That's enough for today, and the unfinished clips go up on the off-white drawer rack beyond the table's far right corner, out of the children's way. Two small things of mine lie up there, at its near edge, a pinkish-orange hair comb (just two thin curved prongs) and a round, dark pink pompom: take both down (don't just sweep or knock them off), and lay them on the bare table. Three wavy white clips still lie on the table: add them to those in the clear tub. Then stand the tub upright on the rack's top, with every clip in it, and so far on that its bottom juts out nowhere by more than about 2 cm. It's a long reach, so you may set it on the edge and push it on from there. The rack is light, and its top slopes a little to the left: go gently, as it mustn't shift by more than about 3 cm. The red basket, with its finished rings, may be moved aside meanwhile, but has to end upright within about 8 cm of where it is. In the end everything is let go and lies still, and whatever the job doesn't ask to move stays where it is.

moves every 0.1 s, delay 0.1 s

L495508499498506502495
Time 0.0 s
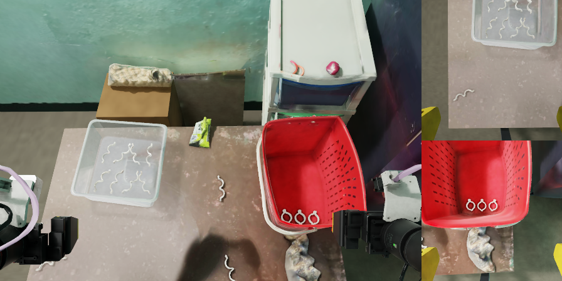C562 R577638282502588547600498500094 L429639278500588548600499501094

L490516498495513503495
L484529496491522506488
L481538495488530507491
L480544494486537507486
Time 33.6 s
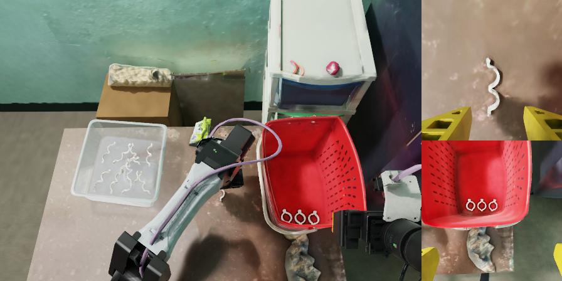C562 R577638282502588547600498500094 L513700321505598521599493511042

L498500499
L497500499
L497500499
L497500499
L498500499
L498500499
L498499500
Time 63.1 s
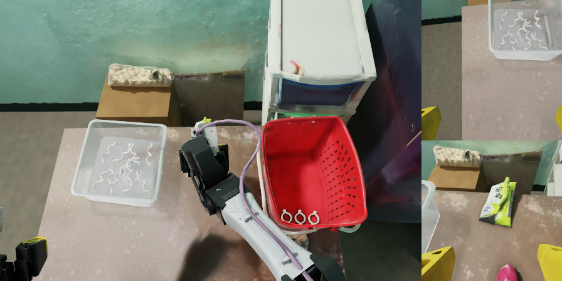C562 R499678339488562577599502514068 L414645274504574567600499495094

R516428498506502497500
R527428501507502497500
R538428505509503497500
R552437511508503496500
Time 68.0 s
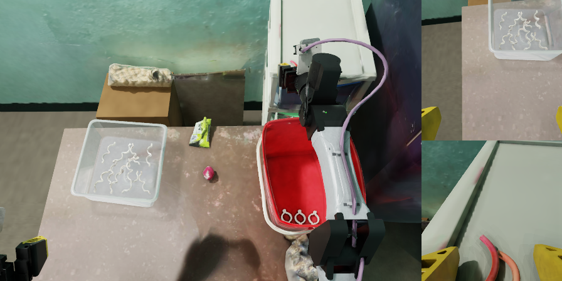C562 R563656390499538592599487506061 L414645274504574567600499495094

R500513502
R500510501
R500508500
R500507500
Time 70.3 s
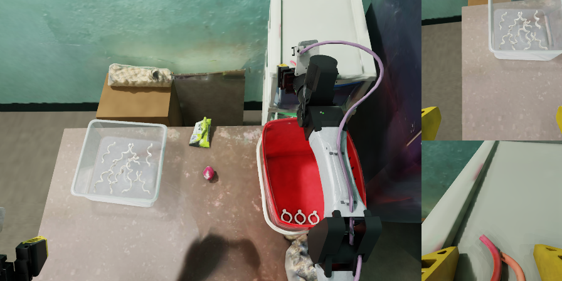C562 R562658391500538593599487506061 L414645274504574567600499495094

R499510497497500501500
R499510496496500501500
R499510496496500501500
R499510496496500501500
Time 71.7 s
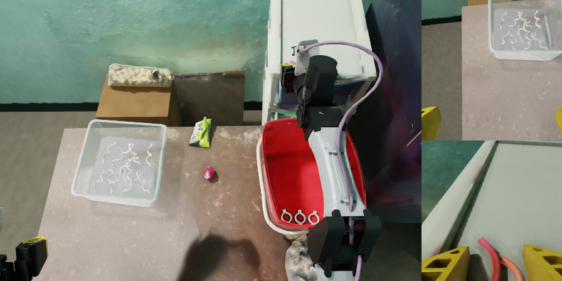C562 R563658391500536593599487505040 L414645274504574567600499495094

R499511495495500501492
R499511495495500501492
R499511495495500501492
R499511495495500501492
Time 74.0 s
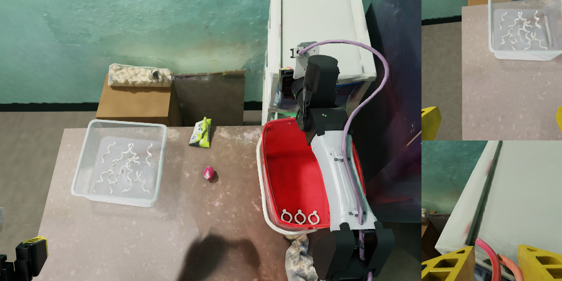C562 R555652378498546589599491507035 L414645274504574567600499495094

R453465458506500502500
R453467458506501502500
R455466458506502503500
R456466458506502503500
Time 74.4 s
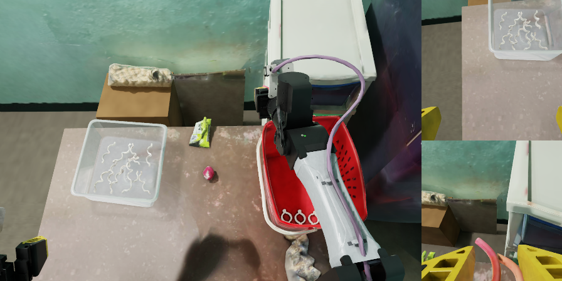C562 R537652361494551586599492512035 L414645274504574567600499495094

R457468457506503504500
R458473456504503504500
R459480456502503504500
R461491456501503504500
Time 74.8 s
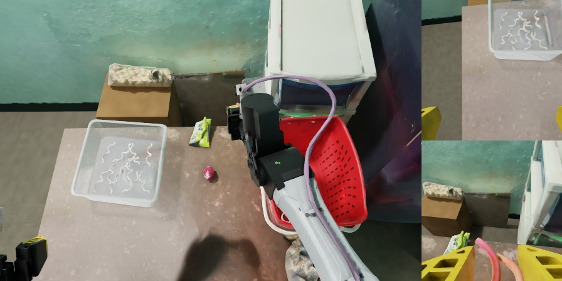C562 R520648345491553585599495514035 L414645274504574567600499495094

R463500456500503504500
R469515459498504503500
R473522464498504503500
R482533472498504503500
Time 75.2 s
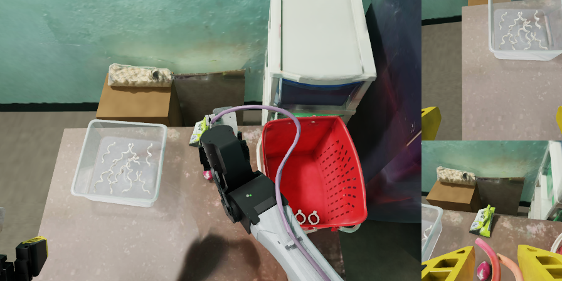C562 R507658329490560580599496516035 L414645274504574567600499495094

R488538479499504503500
R494540489501504504500
R496538496502503505500
R496539501504502505500
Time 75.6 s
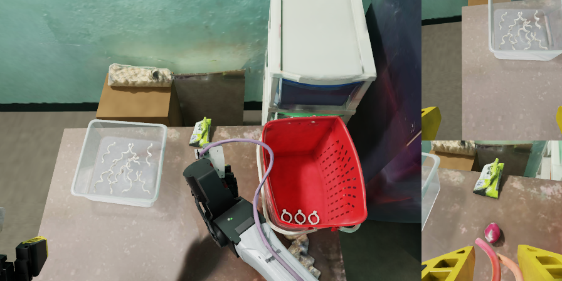C562 R505679318493569572599494515035 L414645274504574567600499495094

R494543504504501505500
R492550505502500505500
R491554505501500504500
R490545505502499505500
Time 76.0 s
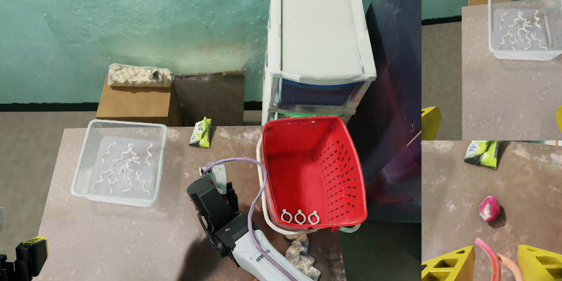C562 R507698315495573568599494514035 L414645274504574567600499495094

R489535507503499505500
R488520510505499506500
R488511512506499506500
R489507510506499505500
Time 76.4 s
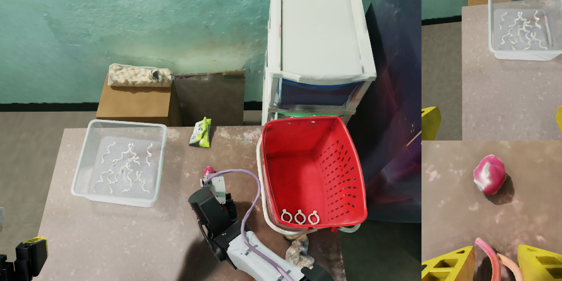C562 R508710313494575566599495515035 L414645274504574567600499495094

R490507509506500504500
R491503509505500504500
R493503508504500503500
R495503506503500502529
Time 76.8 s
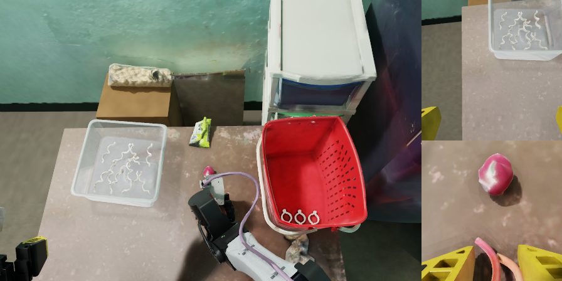C562 R506712314492573568599498514035 L414645274504574567600499495094

R496502506503499501529
R496501506503499501519
R494499507503499501500
R494499507503499501500
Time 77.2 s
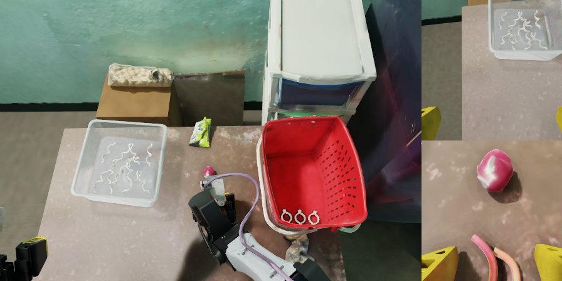C562 R506713314492573568599498514062 L414645274504574567600499495094

R494499507503499501500
R494499507503499501500
R494499507503499501500
R495499507503499501500
R495498507
R496499505
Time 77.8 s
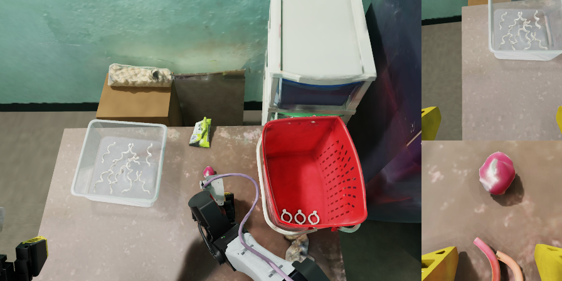C562 R506713314491572569599498514062 L414645274504574567600499495094

R497498504
R497499504
R498499504
R498499504
R498499504
R498498504
R498498504
R498499503
R498499503
R498498503
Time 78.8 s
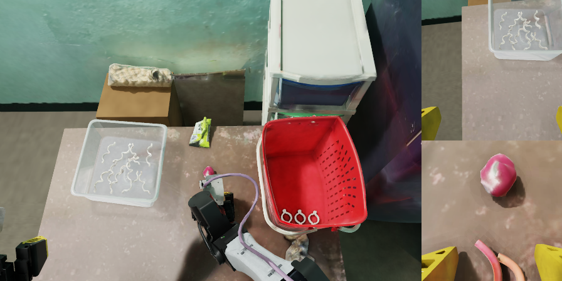C562 R505713315491572569599499514062 L414645273504574567600499495094

R498499503
R498498503
R497485502
R495471501
R492450499
R489429497
R486424497505492502500
R488432495507484502500
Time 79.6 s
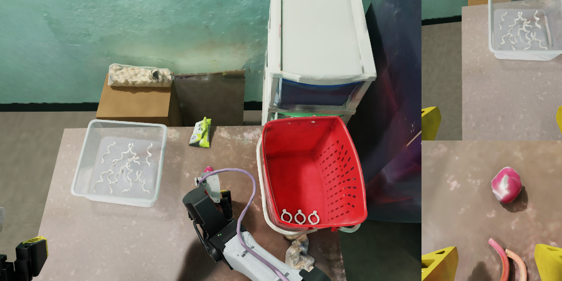C562 R501699314489571569598499518062 L414645273504574567600499495094

R491454491506473500500
R491469490506465498500
R489475489507459498500
R486472491510457500500
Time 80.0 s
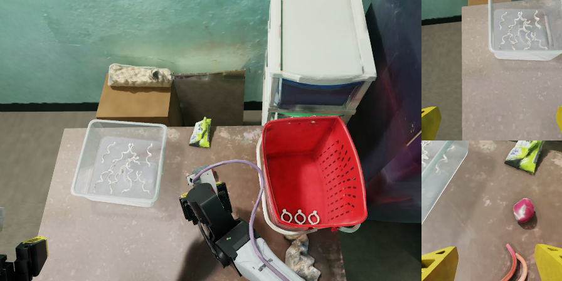C562 R499691310470570565590498544062 L414645273504574567600499495094

R481465491512455502500
R477461489513453503500
R477462488514452503495
R477461488514452504495
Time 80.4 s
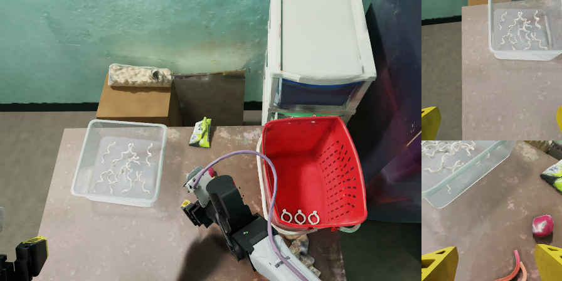C562 R495687308446567551565495576062 L414645273504574567600499495094

R478462489514452504495
R479468488512452504500
R478479485509458502500
R478487481506465501500
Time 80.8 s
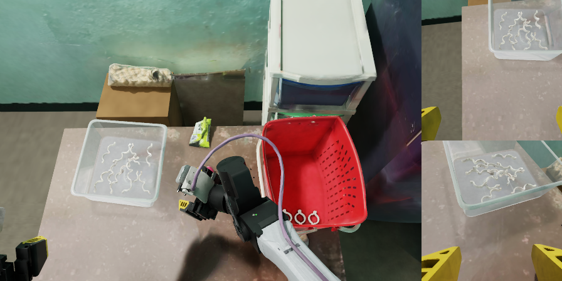C562 R489678308426560531529487595057 L414645273504574567600499495094

R474497482503476501500
R471503488502485502500
R473506492501491502500
R477504496501495502500
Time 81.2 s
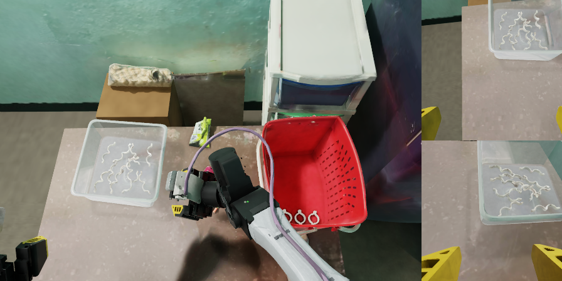C562 R482681304422561517511486598057 L414645273504574567600499495094

R484497502502497503500
R487492506503499504500
R490490507503500504500
R492489506503500503500
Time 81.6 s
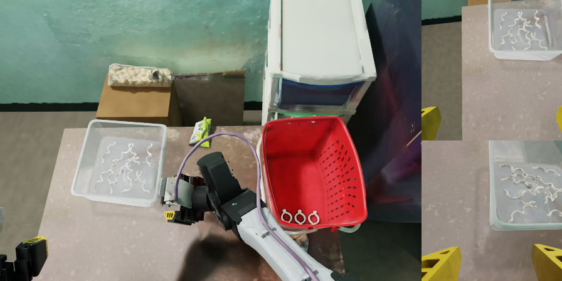C562 R479684303422560515509486599057 L414645273504574567600499495094

R495489505503500503500
R496489505502500502500
R496489505502500502500
R497490505
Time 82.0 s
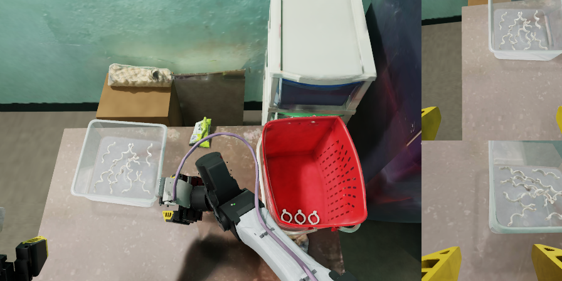C562 R478683303421560516509486599057 L414645273504574567600499495094

R497491504
R497492504
R497492504
R497492504
R497491504
R497491504
R498492503
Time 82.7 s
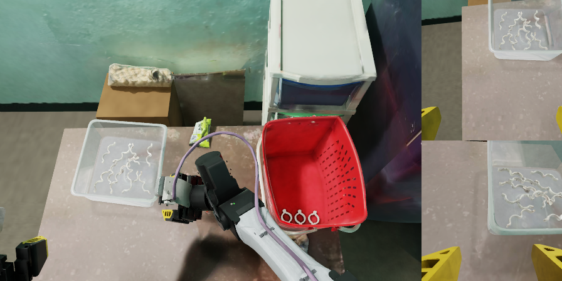C562 R477682304421559516509485598057 L414645273504574567600499495094

R498494502
R499495501
R499495501
R498495501
R498495501
R499495502
R499495502
R499495502
R499495502
R499494502
R489500502501500501495
R481507503500500501495
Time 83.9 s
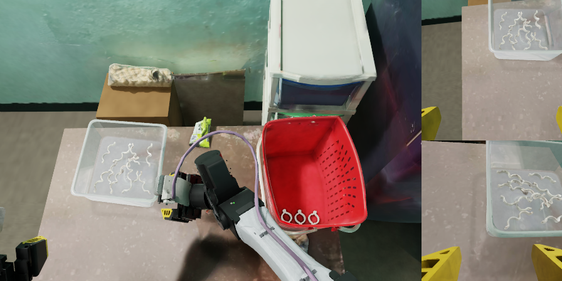C562 R477681304421559517509484598056 L414645273504574567600499495094

R473514503500499501492
R470516504500499501492
R471514505501500501492
R473510507502501501492
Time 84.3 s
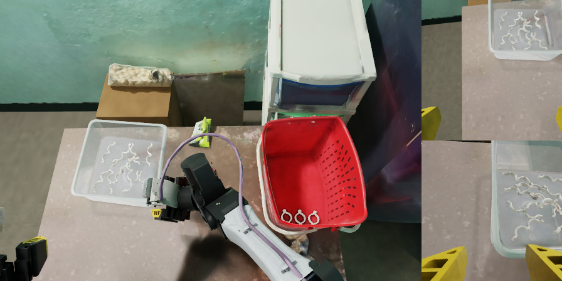C562 R469687304421560514507486599046 L414645273504574567600499495094

R480504507503501502492
R483503507502501502492
R485503507502501502492
R485504507502501501494
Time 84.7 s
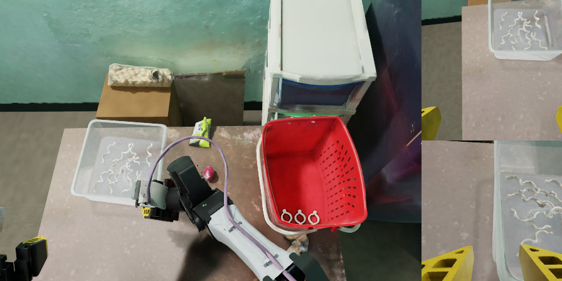C562 R462691305420559514506485599034 L414645273504574567600499495094

R487504504
R490504503
R492504503
R493503504
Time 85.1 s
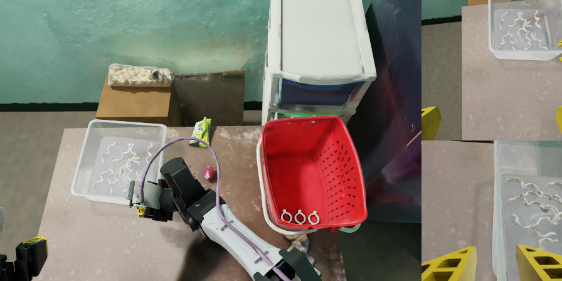C562 R459694305421559514506485599032 L414645273504574567600499495094

R494505504
R495505504
R495505504
R496502503
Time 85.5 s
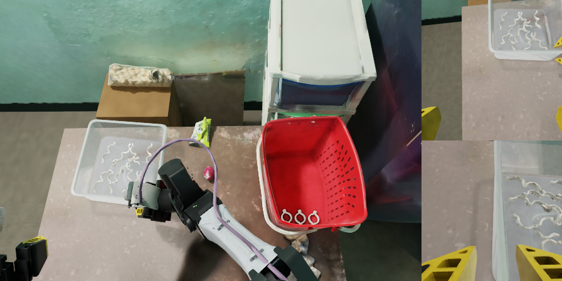C562 R458696305421559514507485599032 L414645273504574567600499495094

R497501502
R499501502
R499501502
R499501502
R499501502
R499501502
hold
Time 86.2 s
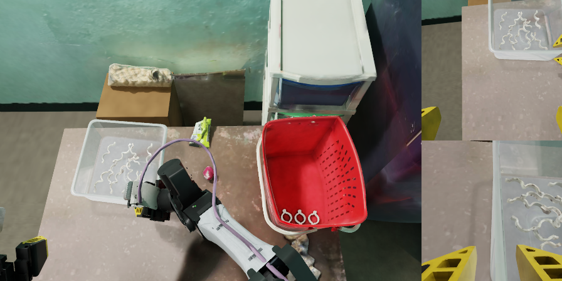C562 R457696306420558515507484599032 L414645273504574567600499495094

hold
hold
hold
hold
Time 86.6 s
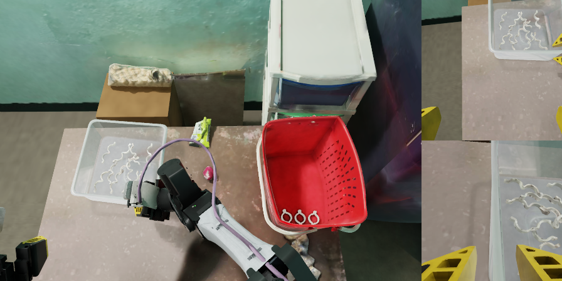C562 R457696306420558515507484598032 L414645273504574567600499495094

R500502499500500500468
R500503499500500500468
R501504499499500500486
R501506498
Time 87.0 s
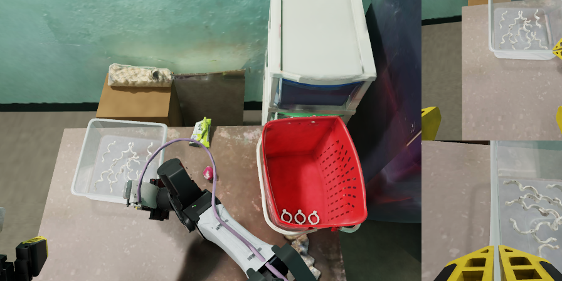C562 R457695306420557516508483598003 L414645273504574567600499495094

R501506498
R501506498
R501506498
R502506498
R501495498
R501485498501499500498
R501467498502499501498
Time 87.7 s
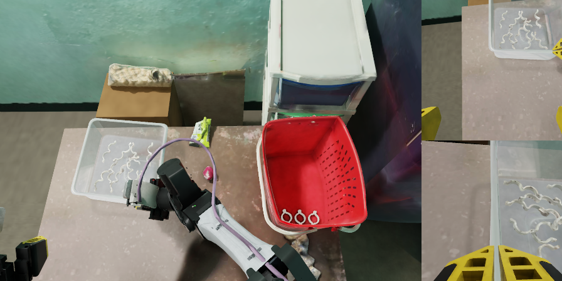C562 R457695306420558516508484598003 L414645273504574567600499495094

R501449498503499503498
R501432498505498504498
R501416498507498506498
R502402500510498509498
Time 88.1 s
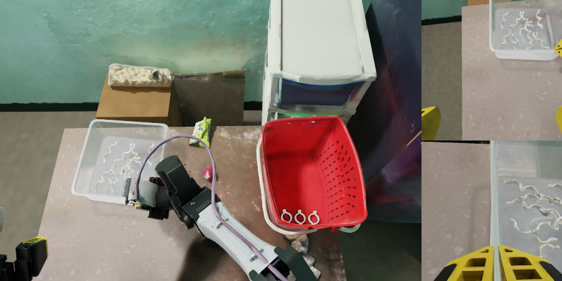C562 R457690306421560514508487599002 L414645273504574567600499495094

R503395500511497510498
R510394500511500510498
R516397499510503509498
R525400498509506507498
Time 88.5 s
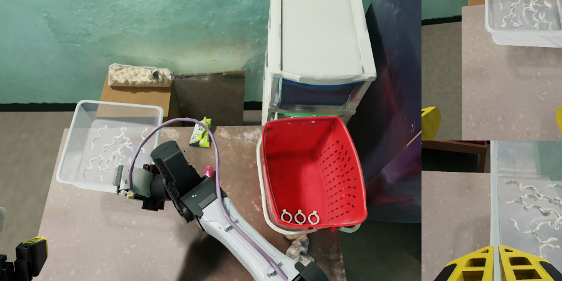C562 R457669307418555517509482598002 L414645273504574567600499495094

R532400501509510507498
R537400503510512506498
R540400503510513506498
R540401502510513506498
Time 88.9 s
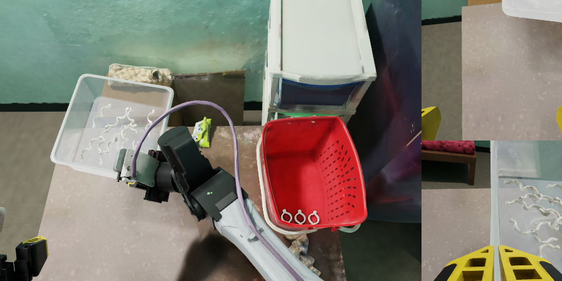C562 R464648308419552527518479596002 L414645273504574567600499495094

R541402500509513505498
R541408498509513505498
R540413496508513504498
R540429497507512503498
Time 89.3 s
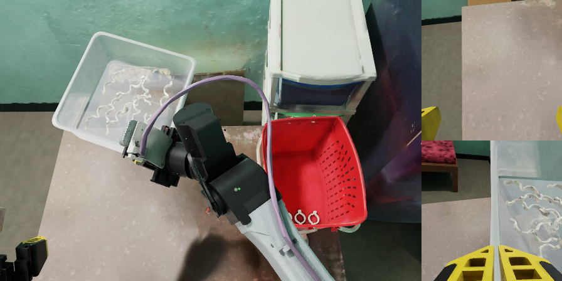C562 R472625311422548540531474592002 L414645273504574567600499495094

R540442499505512502498
R536466503502513501498
R532484507498514499498
R529497510496514498498
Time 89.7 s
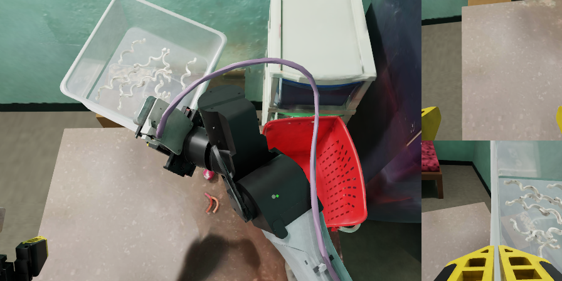C562 R481613312426546549541473587002 L414645273504574567600499495094

R529496510497514498498
R530494512499514499498
R531493513501515499498
R530492514501515500498
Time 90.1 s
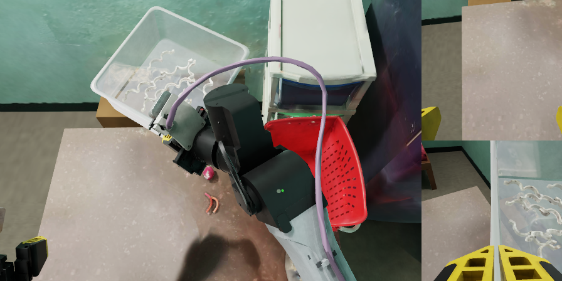C562 R487618316435554554551478583002 L414645273504574567600499495094

R530494514501515499498
R524491509502511500498
R517488505503507501498
R511486502504504501498
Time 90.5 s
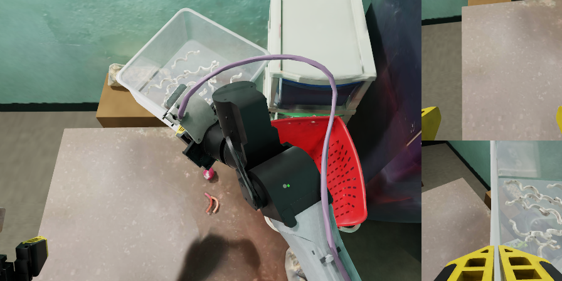C562 R493620319443557559559479578002 L414645273504574567600499495094

R509486500505502501498
R508485500505502501498
R508484500505501502498
R508483500506501502498
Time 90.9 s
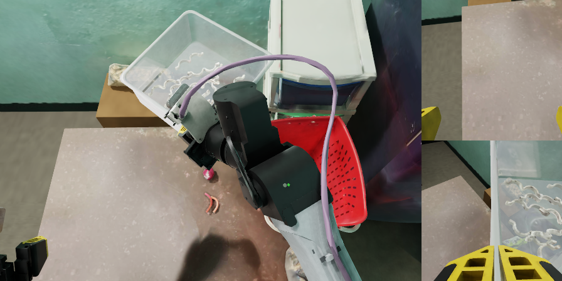C562 R493620319443558559559479578002 L414645273504574567600499495094

R507483500506501502498
R507483500506501502498
R507480500506501502498
R507480500506501502498
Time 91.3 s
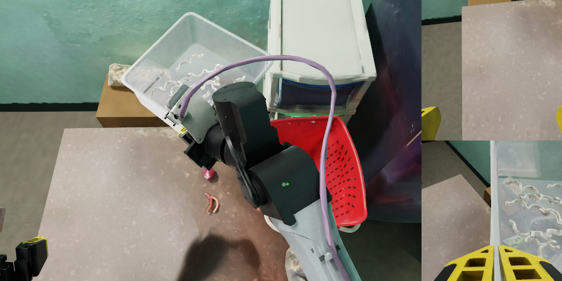C562 R493621320444558559559479578002 L414645273504574567600499495094

R507480500506501502498
R507479500507501502498
R500500500500500500498
hold
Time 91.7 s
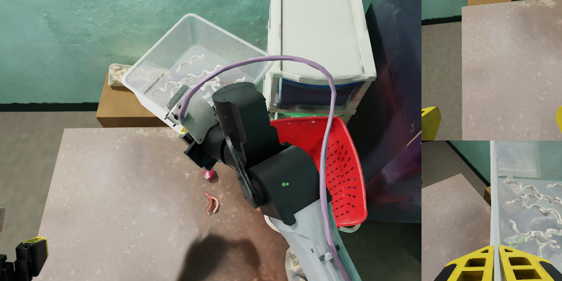C562 R493622319444559558559480578002 L414645273504574567600499495094

hold
R504493500
R504485499504500502498
R503487499504500502498
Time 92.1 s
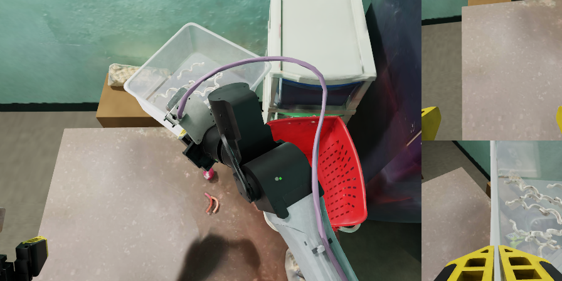C562 R493626320445562556559482578002 L414645273504574567600499495094

R500494499502500501498
R499498499501500500498
hold
R500498500
R500496500
R500495500
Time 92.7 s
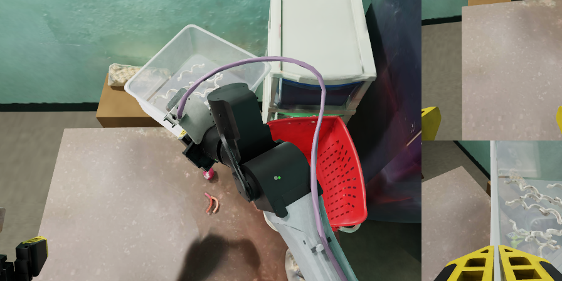C562 R493627320445563555559482578002 L414645273504574567600499495094

R500494500
R501493500
R501492499
R501491499
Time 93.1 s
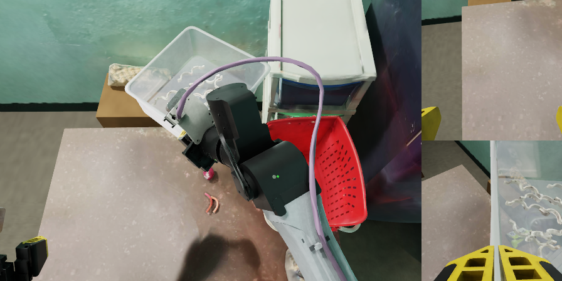C562 R493627320446564555559483579002 L414645273504574567600499495094

R501491499503500501498
R501491499503500501498
R501491499503500501498
R501491499503500501498
R501491499503500501498
R501491499503500501498
R512488508505506501498
R523485517506512502498
R538481528509520503498
R551475536511526503498
R561471541513530504498
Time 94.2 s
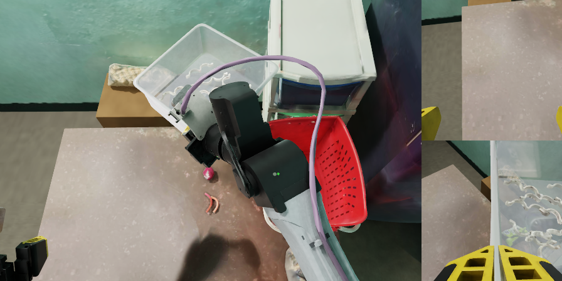C562 R496628325451563560566482573002 L414645273504574567600499495094

R564467542515532504498
R564471539514532503498
R563474535513532502498
R564481531511532500498
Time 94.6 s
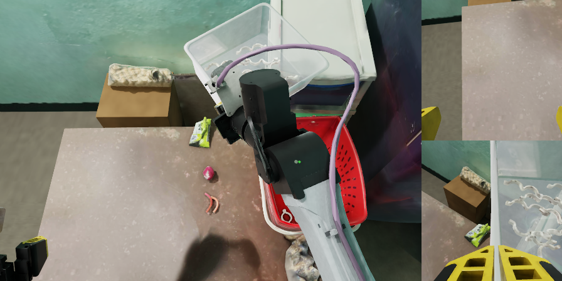C562 R516624339474556579586477545002 L414645273504574567600499495094

R564488530509532499498
R565496529507532498498
R565502530505532497498
R562508530504532496498
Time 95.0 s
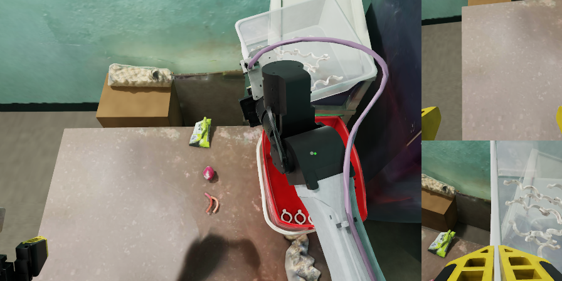C562 R531623346496552585594473521002 L414645273504574567600499495094

R558510529504532496498
R547512525503525497498
R538513523502518498498
R529515521502511498498
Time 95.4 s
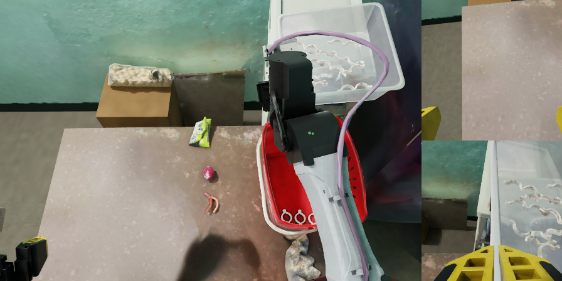C562 R545629355520550584595470496002 L414645273504574567600499495094

R522516522502507498498
R516517523503505499498
R512521526502504499498
R510525527501503499498
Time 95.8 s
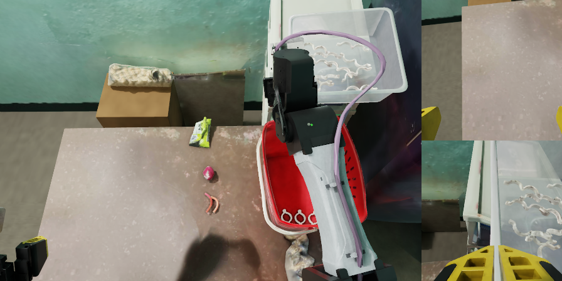C562 R549634362524549583595470490002 L414645273504574567600499495094

R510526527501503499498
R510516522502502499498
R509505518504502499498
R509502514503502499498
